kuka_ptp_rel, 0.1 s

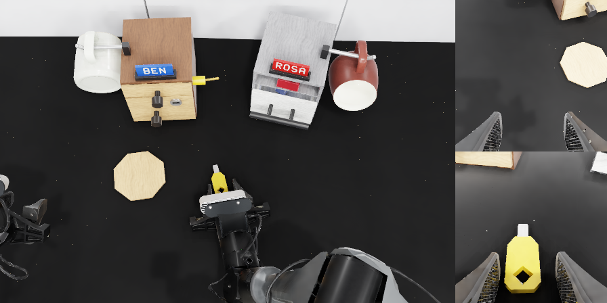R joints 63 121 -47 64 -55 -22, 324 -11 14, 90 16 -41, 18 -98 1, 42. L joints 9 50 -41 -19 47 30, 248 292 184, 64 -13 -76, -22 -98 -1, 49. Camera 22 -14 884, 40 -1 -92, -2 -100 0

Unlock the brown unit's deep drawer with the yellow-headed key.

R: PTP_REL {A1 -0.21, A2 0.25, A3 -0.25, A4 -0.23, A5 0.07, A6 0.03}
R: GRIP(42.1)
L: GRIP(47.8)
